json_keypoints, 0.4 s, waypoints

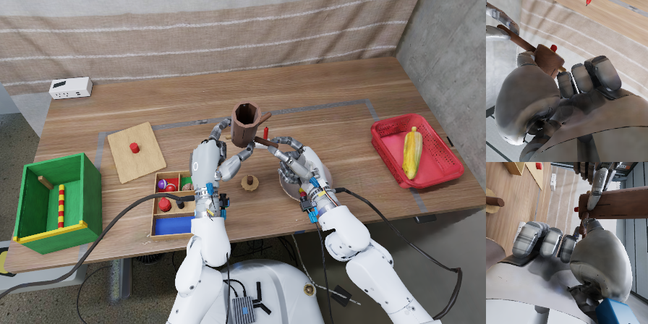R 484 -61 254, 46 87 19, -82 33 46, 10, tips -44 -152 230, -44 -170 231, -20 -142 134, 1 -143 131, 21 -149 124. L 511 9 271, 60 -75 -29, 80 53 29, 57, tips -71 133 220, -72 204 221, -32 149 122, -11 150 120, 9 156 113. Camera 68 86 850, 53 -10 -84, -18 -98 0
{"right": {"points": [428.8, -164.7, 230.5, 496.4, -65.8, 246.9, 471.4, -55.7, 260.8], "thumb": [-43.7, -152.1, 229.6], "index": [-43.9, -170.1, 230.6], "middle": [-20.0, -142.5, 134.4], "ring": [1.2, -142.8, 131.1], "little": [20.7, -148.9, 123.7]}, "left": {"points": [438.8, 98.2, 306.4, 541.5, 29.1, 282.5, 479.8, -11.6, 260.0], "thumb": [-71.0, 133.2, 220.5], "index": [-72.4, 204.2, 220.5], "middle": [-31.7, 149.0, 122.4], "ring": [-10.6, 150.4, 119.7], "little": [9.2, 156.4, 112.7]}}

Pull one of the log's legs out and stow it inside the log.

{"right": {"points": [424.6, -171.8, 229.8, 487.3, -70.7, 248.5, 470.7, -64.2, 257.6], "thumb": [-44.0, -151.6, 229.8], "index": [-43.7, -169.5, 230.3], "ring": [1.1, -142.9, 131.0]}, "left": {"points": [438.6, 97.9, 306.5, 524.1, 17.4, 276.4, 496.9, -0.5, 266.5], "thumb": [-71.0, 133.1, 220.5], "index": [-72.4, 204.0, 220.5], "little": [9.1, 156.5, 112.5]}}
